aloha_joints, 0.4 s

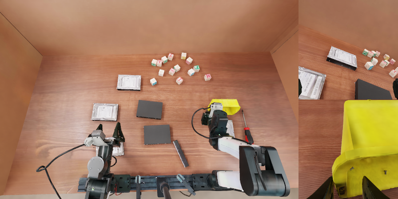R joints -2 91 20 32 10 2, 346 -287 35, 75 -19 -63, -18 -98 9, 31. L joints -8 0 1 -6 -4 -23, 239 230 185, 100 -6 -7, -3 -92 39, 91. Camera 74 56 881, 38 0 -92, -1 -100 0
[-0.131, 0.000, 0.019, -0.097, -0.068, -0.397, 1.00, -0.029, 1.585, 0.353, 0.550, 0.172, 0.033, 0.34]

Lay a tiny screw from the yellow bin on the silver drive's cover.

[-0.131, 0.000, 0.019, -0.097, -0.068, -0.397, 1.00, 0.000, 1.323, 0.304, 0.404, 0.157, 0.038, 0.35]
